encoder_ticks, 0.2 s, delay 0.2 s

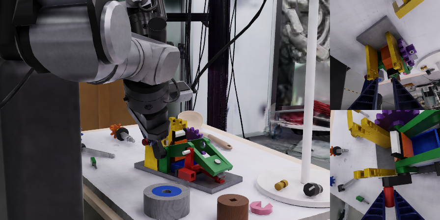R joints 8 -24 43 -116 -21 45 -57, 207 30 93, 38 60 -71, 18 -80 -58, 16. L joints -17 41 -13 -104 72 87 -7, 290 149 164, -5 -49 -87, 95 -30 12, 24. Camera -261 -909 385, 47 86 -21, 88 -48 0
2142,1777,2538,724,1810,2565,1403,16,1860,2514,1897,863,2865,3043,1970,24

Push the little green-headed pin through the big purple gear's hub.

2142,1777,2538,724,1810,2565,1403,0,1887,2517,1919,858,2870,3040,1915,24
